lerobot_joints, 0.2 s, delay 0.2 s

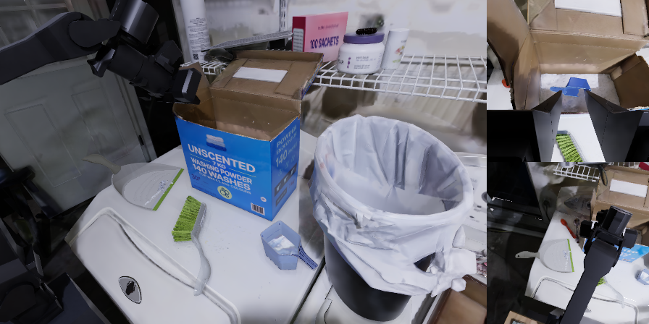R joints -9 98 113 -57 -1 -12, 452 -71 296, 73 -11 -68, -1 -99 15, 29. Camera 106 -514 487, 63 54 -57, 61 -79 -7
{"j1.pos": -9.1, "j2.pos": 98.2, "j3.pos": 112.5, "j4.pos": -56.8, "j5.pos": -0.5, "j6.pos": -12.2, "grip.pos": 33}

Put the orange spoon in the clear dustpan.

{"j1.pos": 7.4, "j2.pos": 87.7, "j3.pos": 97.3, "j4.pos": -53.8, "j5.pos": 5.8, "j6.pos": -13.4, "grip.pos": 39}
